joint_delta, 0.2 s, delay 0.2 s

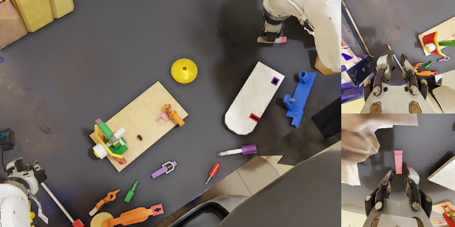R joints 18 -69 -100 -52 -152 42 -20, 463 -471 25, -6 -8 -99, -75 66 -1, 31. L joints -6 -25 13 -112 -2 25 -43, 468 246 177, 47 -17 -87, -35 -94 0, 15. Camera 208 46 1001, 22 -15 -96, -56 -83 0

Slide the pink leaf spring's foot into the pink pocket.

R480502507518499500502499 L500500500500500500500501
